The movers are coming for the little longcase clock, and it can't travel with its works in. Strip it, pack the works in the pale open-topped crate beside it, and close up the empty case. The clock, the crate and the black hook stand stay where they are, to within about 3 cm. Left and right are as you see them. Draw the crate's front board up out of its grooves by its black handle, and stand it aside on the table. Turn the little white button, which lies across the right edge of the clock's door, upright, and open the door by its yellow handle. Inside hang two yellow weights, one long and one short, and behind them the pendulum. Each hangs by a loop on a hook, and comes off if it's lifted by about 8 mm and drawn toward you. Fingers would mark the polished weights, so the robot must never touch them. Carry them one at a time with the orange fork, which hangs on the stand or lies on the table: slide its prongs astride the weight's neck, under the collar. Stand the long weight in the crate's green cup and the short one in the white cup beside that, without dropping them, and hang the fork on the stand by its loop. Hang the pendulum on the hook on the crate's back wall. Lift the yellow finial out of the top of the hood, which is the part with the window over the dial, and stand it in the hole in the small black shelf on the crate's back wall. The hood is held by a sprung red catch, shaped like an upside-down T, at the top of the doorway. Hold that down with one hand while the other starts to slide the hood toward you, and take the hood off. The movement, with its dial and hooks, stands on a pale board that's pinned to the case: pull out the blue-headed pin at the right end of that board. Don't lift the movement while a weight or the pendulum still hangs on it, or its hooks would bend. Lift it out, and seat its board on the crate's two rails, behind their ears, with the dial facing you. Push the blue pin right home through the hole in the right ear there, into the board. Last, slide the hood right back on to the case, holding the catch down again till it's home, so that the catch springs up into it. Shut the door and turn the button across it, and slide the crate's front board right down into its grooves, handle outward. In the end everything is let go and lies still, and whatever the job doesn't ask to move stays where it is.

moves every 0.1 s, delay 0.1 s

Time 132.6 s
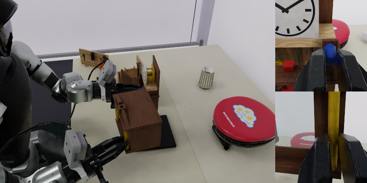C539 R493602336587477544545500411008e428583306 L502610390599507511511499401009e438629415

R502497498 L483500497
R502497498 L482500496
R502497498 L483499498
R502497498 L483499498500502500492
R502497497 L483499505500506500492e487511501
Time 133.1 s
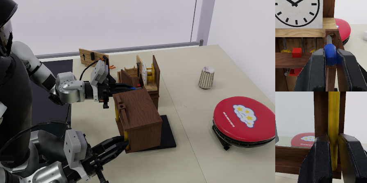C539 R493602336587476544545500411008e428583306 L495609390599506512512499401009e435631415

R502497497 L483499513500509500492e485512509
R502497497 L481496525501511499492
R502498497 L478494529501514499492
R502498497 L479496524500514500492
R501498497 L481497526499510500492
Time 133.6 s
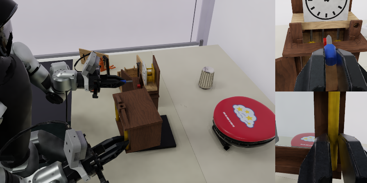C539 R493601336586476544546500411008e428583306 L488609401600507498498499400009e428635423

R502498497 L483500530499506501492e480500535
R502498497 L484502532500503501491e477498537
R502498497 L486503531499501502491
R502498497 L487503533498500502491
R502497497 L488504534498498502491
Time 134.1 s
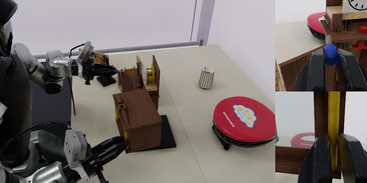C539 R493602336587477544545500411008e428583306 L482610416599510496496499400010e418634437

R502497498 L488504535499497501491
R501497498 L488504534499498499491
R501497498 L490502527500499499491
R501496498 L492508527500495500491
R502496498 L493517526500493502491
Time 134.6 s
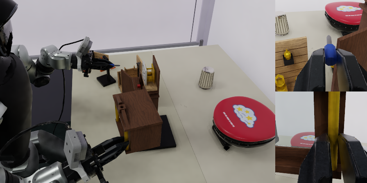C539 R493602336587477544545500411008e428583306 L478614430599513500500497400010e404633444

R501497497 L495517520500494503491e474496503
R501498497 L497522518500493503491e478496501
R501498497 L498529514500493505491
R501498497 L497534515499492506491
R501498498 L498535514500492506491
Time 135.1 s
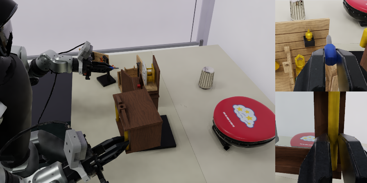C539 R493601336587476544545500411008e428583306 L476625438598519511512497401010e395633443

R502498498 L497538515499492507491
R502497498 L497539515499492507491
R502497498 L497540515500492507491
R501497498 L497541515500491507491
R501498498 L496540514500492507491e495502495
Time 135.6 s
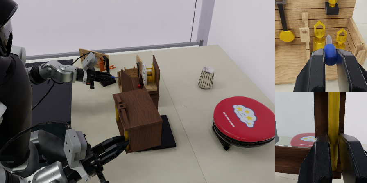C539 R493601336587476544545500411008e428583306 L475641445593528523525496403010e391635439

R501498498 L496541512499493508491e497501496
R501498497 L496540509499495508491
R501498497 L496537508499495508491
R501497498 L497523504500497505491
R502497498 L497519501500499504491
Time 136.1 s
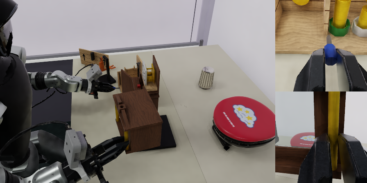C539 R493602336587477544545500411008e428583306 L475656449588538530533498406010e391636436

R502497498 L498518500499500504491
R501497498 L498518499499501504491
R501497498 L498516499499501504491
R501498498 L498513499499501503491
R501498498 L498508499
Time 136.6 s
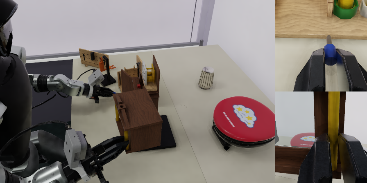C539 R493601336587476544545500411008e428583306 L474662449586543530534498406010e392637435

R501497498 L498507499
R501497498 L498508498
R501498498 L498510499
R501498498 L498510499
R501497499 L498507499
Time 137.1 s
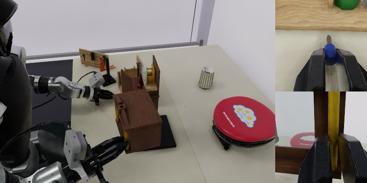C539 R493602336587477544545500411008e428583306 L474665449585543529534498406010e393637435

R502497498 L499504498
R502497498 L499501498
R502497498 L499501498
R501498498 L498501498
R501498498 L498501498
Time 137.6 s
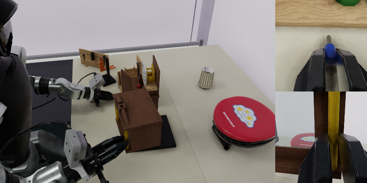C539 R493601336587476544545500411008e428583306 L474666449585543529534498406010e393637435

R501498498 L498501498
R501498497 L498501498
R501498497 L498501498
R501498498 L498501499
R501497498
R502497498
R502497498
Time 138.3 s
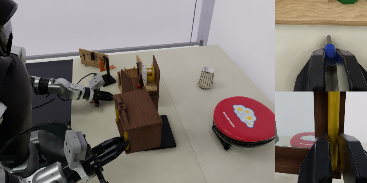C539 R493602336587477544545500411008e428583306 L474666449585543529533498406010e392637434

R502497498
R501498498
R501498498
R501498498
R501497498
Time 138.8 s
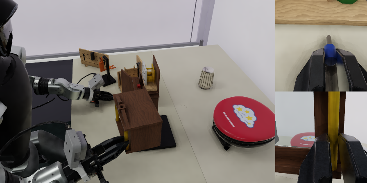C539 R493601336587476544545500411008e428583306 L474666449585543529533498406010e392637434

R501497498
R501497498
R501498497
R501498498
R501498498
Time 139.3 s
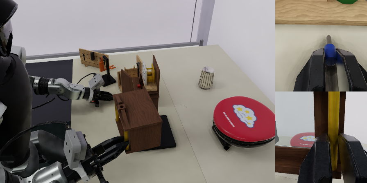C539 R493602336587477544545500411008e428583306 L474666449585543529533498406010e392637434

R502497499
R502497498
R502498498
R501498498
R501497498
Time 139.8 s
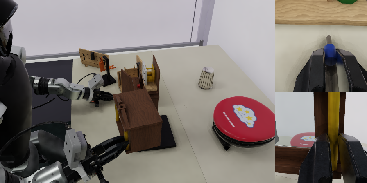C539 R493602336587477544545500411008e428583306 L474666449585543529533498406010e392637434

R501497498
R501497498
R501498497
R501498497
R501498498
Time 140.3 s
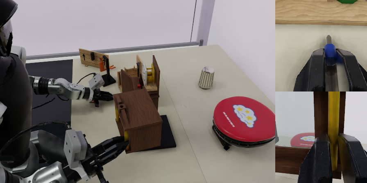C539 R493602336587477544545500411008e428583306 L474666449585543529533498406010e392637434

R501497498
R502497499
R502497499
R502497499 L500500500500500500515
R501497499 L500500500500500500515
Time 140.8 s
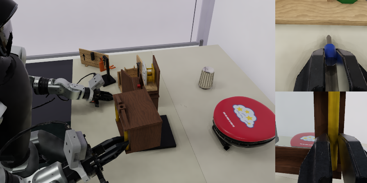C539 R493601336587476544545500411008e428583306 L474666449585543529533498406011e392637434

R501498498 L500500500500500500512
R501498498
R501498497
R501498497
R501498497
R502498497 L498491499
